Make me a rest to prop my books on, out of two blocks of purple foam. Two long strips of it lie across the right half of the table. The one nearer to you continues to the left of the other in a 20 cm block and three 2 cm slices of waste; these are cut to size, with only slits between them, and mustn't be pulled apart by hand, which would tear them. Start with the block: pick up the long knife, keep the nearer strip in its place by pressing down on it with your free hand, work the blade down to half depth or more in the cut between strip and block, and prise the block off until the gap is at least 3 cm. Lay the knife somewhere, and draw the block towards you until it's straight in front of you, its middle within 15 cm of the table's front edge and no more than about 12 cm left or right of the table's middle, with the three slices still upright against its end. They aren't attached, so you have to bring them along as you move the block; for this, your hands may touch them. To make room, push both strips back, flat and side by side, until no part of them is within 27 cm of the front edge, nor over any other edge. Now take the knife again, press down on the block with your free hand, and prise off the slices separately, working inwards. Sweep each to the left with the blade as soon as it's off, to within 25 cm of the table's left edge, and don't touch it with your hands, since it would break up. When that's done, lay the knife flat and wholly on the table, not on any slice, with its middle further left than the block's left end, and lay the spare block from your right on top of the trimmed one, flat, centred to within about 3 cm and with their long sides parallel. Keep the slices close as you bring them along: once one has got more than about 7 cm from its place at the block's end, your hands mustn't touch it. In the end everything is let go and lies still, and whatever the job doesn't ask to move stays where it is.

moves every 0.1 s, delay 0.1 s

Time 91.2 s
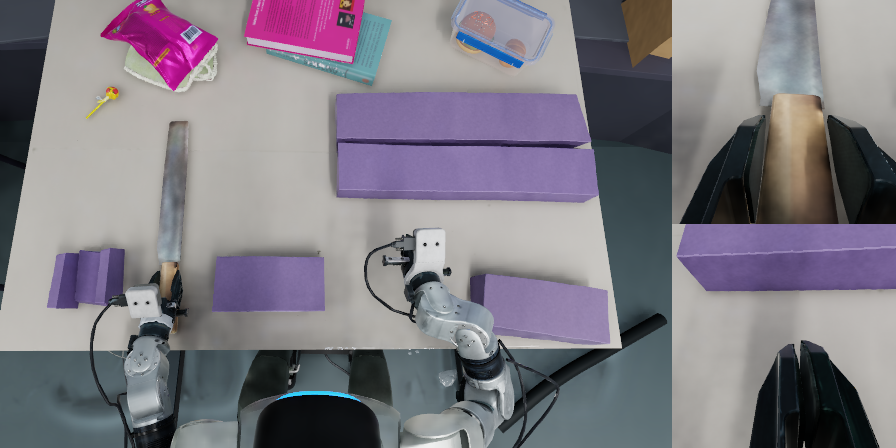C576 R541690292490562578599514502000e566676225 L426708280498542591600495504032e441683194

R532486501504512503500 L503505498
R532486501504512503500 L502504498
R536488500504513503500 L502504498
R546490497503516502500 L502504498
R534488500504512502500 L502503499
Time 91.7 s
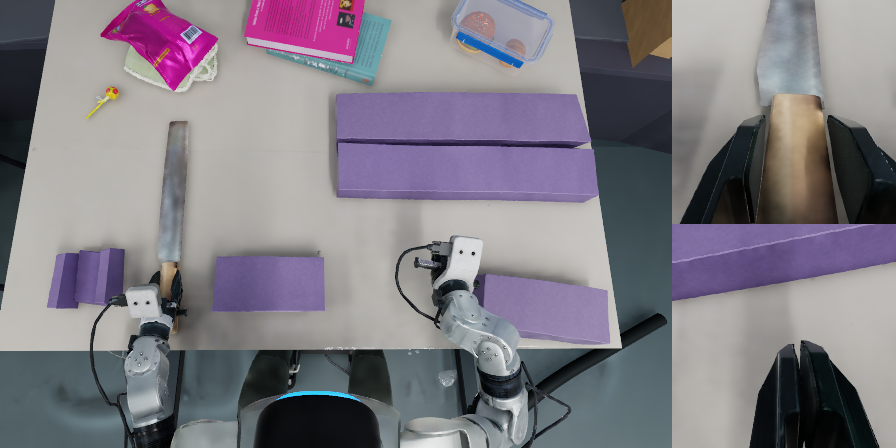C576 R554690289500563578598516488000e569674218 L426708280498542591600495504032e441683194

R535487501504512502500 L502502499
R538489499504513502500 L502502499
R546489497503516502500 L502502499
R535488500504513501500 L502502499
R536488500504513501500 L502502499
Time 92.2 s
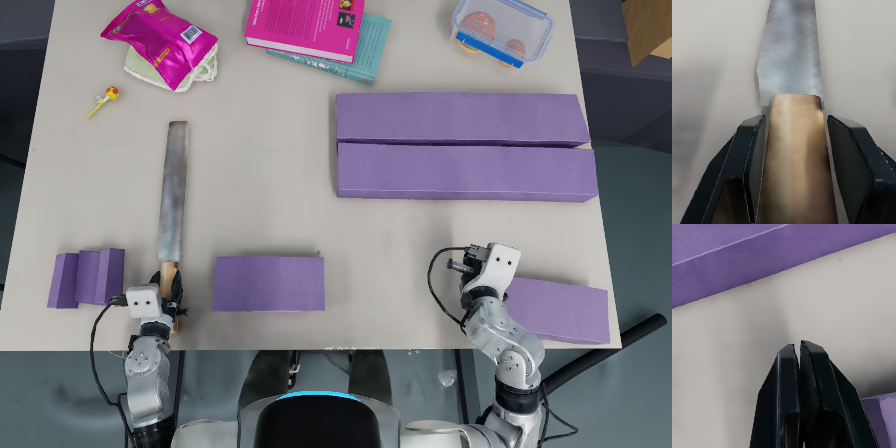C576 R568690286511564576594517472000e571672213 L426708280498542591600495505032e441683194

R539489498504513501500 L502502500
R548490496503516501500 L502502500
R537488499504513500500e501498500 L502502499
R538488499504513500500e501499501 L501503499
R541490497503514500500 L501502499
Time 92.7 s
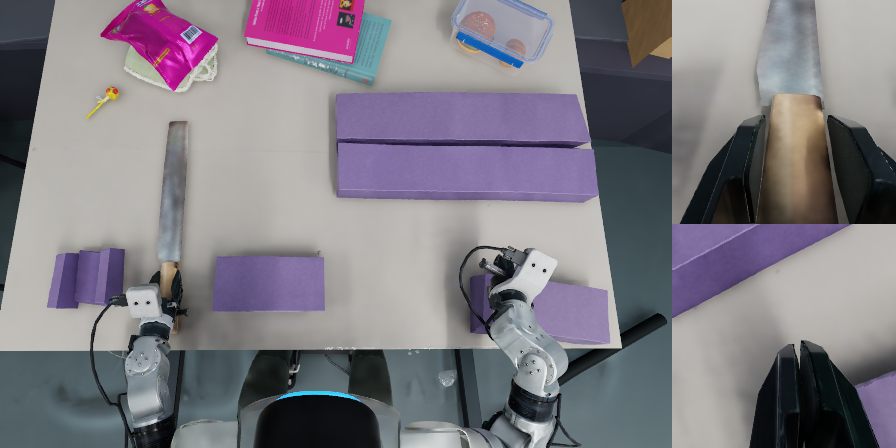C576 R582690284521565573588520457000e572671211 L426708280498542591600495505032e441683194

R549489495503516499500 L502502499
R537489497503512499500 L502503499
R538489497503512499500 L502502499
R542489496503514499500 L502502499
R549489495503516499500 L502502499
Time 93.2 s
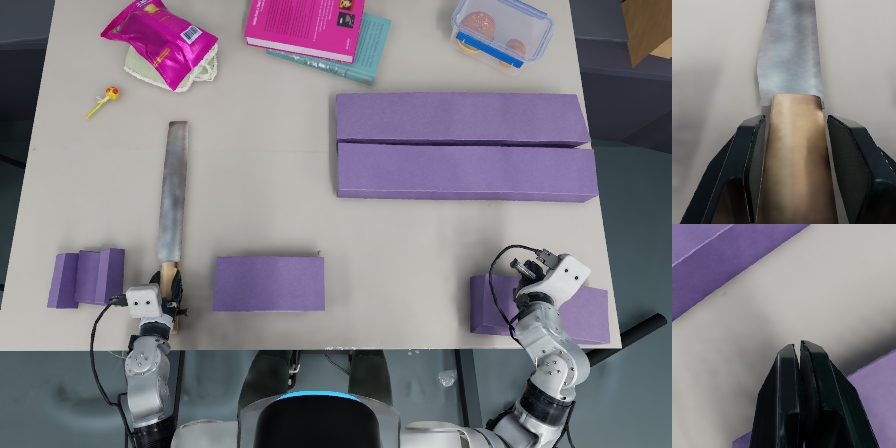C576 R596690281531567568580520444000e573669211 L426708280498542591600495505032e441683194

R538488497504513499500 L502502500
R538486498504513499500 L502502500
R541486497504513499500 L502502499
R549486496503516498500 L501502499
R539487497503513498500 L501502499
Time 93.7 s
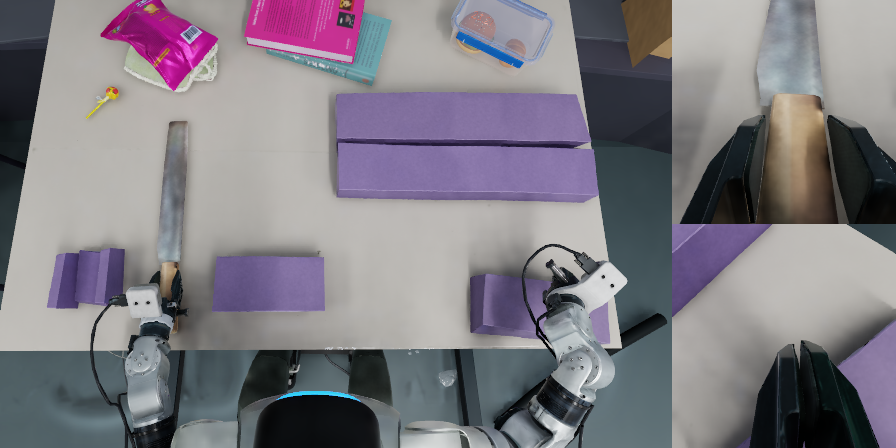C576 R611691277540569561569521431000e575666213 L426708280498542591600495505032e441683194

R537489494503514498500 L502502499
R539491489503516499500 L501502499
R539490489503516498500 L501502499
R538492484502518498500 L502502499
R536494479502520498500 L501502499
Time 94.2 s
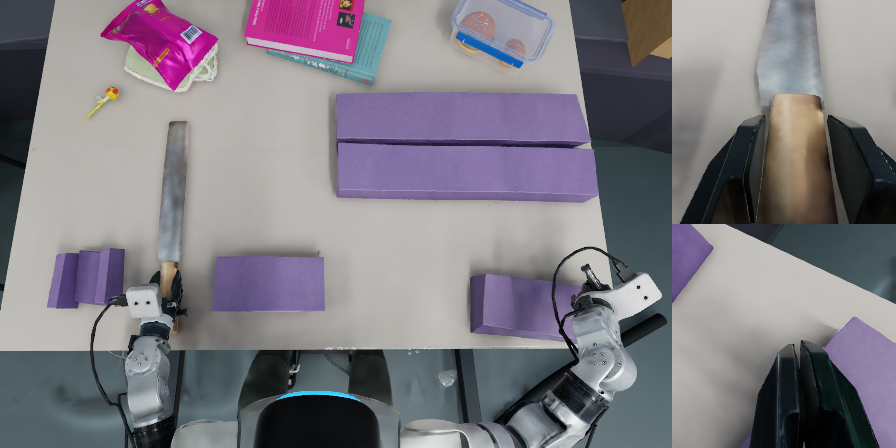C576 R624692272550571551554521418000e576662215 L426708280498542591600495505032e441683194

R529493483502517498500 L502502500
R527490484503516497500 L502502500
R525491486502515497500 L502502499
R526489486502515496500 L501503499
R523489489502513496500 L501502499
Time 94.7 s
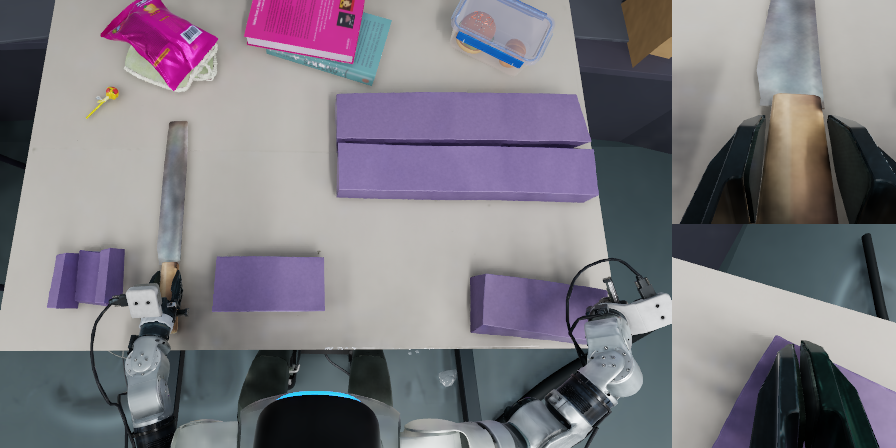C576 R633695264557573537535520408000e577662216 L426708280498542591600495505032e441683194

R518488492503509496500 L502502499
R516488494503507496500 L502502499
R515487496503507496500 L501502499
R516487495502507496500 L501502499
R515486496502507496500 L502502499
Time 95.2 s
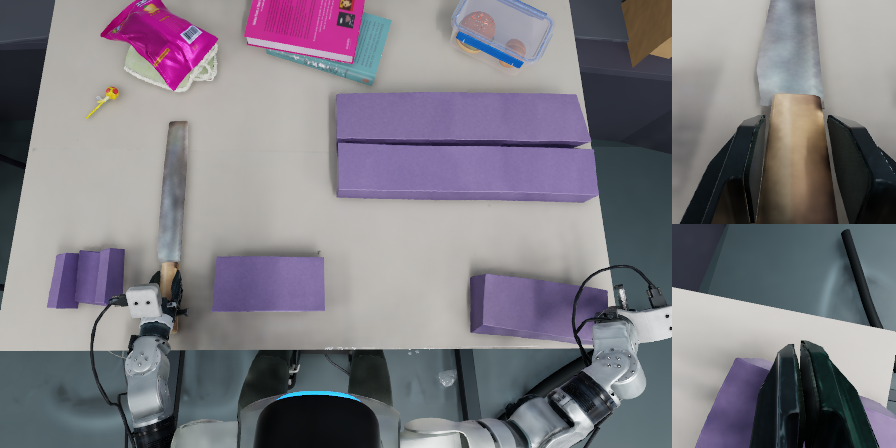C576 R637697260560574531524520405000e577661217 L426708280498542591600495505032e441683194

R515486496502506495500 L502502500
R514488496502506495500 L502502500
R512487498502505495500 L502502499
R511485500502504495500 L501502499
R509484502502503495500 L501502499
